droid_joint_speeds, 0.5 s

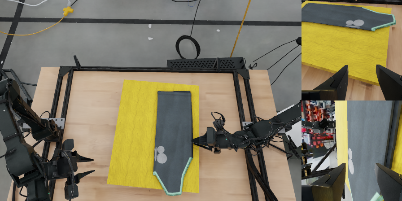R joints 25 52 12 14 27 102, -53 -169 148, 6 92 -39, -2 -39 -92, 33. L joints -62 76 59 -55 -54 -66, -165 218 227, 22 -81 -55, -97 -24 -3, 33. Camera -286 8 1040, 42 1 -91, 2 -100 0

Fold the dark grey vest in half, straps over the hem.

[0.32, -0.29, 0.27, -0.69, 0.15, -0.21, 0.57, 0.00, 0.00, 0.00, 0.00, 0.00, 0.00, 0.57]
